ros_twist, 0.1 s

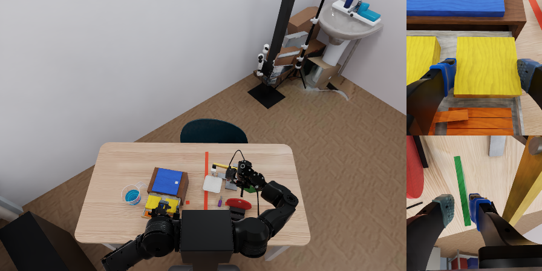R 309 -188 172, 10 -21 -97, 97 -20 15, 19. L 213 173 107, 81 -15 -56, -18 -98 1, 63. Camera -180 -2 1279, 57 1 -82, 1 -100 -1

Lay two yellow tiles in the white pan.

right_twist: {linear: {x: -0.006, y: -0.002, z: 0.001}, angular: {x: 0.00, y: 0.00, z: 0.00}}
right_gripper: {position: 0.020}
left_twist: {linear: {x: 0.000, y: 0.000, z: 0.000}, angular: {x: 0.00, y: 0.00, z: 0.00}}
left_gripper: {position: 0.050}
